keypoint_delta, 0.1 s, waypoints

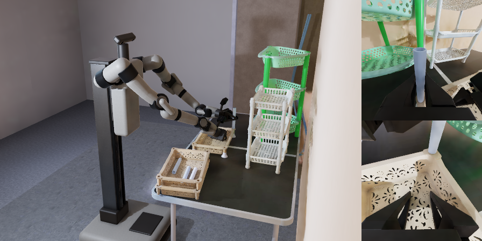R 255 824 1952, 49 61 63, 79 -1 -61, 42. L 337 714 1999, 79 3 -61, -62 0 -79, 15. Camera 842, 0 34 94, 100 0 0

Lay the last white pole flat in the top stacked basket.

R496510492505504492497504496 L503478496507492508489492484
